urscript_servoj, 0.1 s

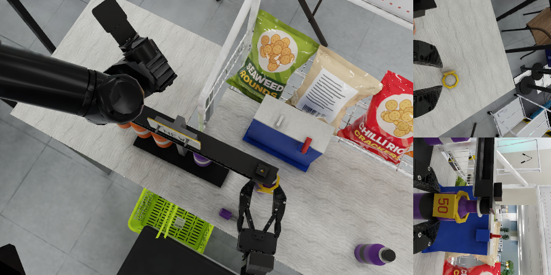R joints 17 -23 39 -107 -6 -8 -26, 392 -30 91, 95 28 -12, 29 -96 1, 46. L joints 67 131 43 -119 162 -54 69, 500 362 171, 31 47 -83, 90 -43 10, 33. Camera 208 27 975, 23 12 -96, 46 -89 0
servoj([0.3036, -0.3974, 0.6842, -1.8729, -0.1077, -0.1370, -0.4591]) # right
rq_move(130) # right
servoj([1.1641, 2.2860, 0.7544, -2.0731, 2.8361, -0.9506, 1.2001]) # left
rq_move(166) # left

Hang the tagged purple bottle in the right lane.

servoj([0.2989, -0.3832, 0.6961, -1.8688, -0.0976, -0.1259, -0.4644]) # right
rq_move(160) # right
rq_move(168) # left
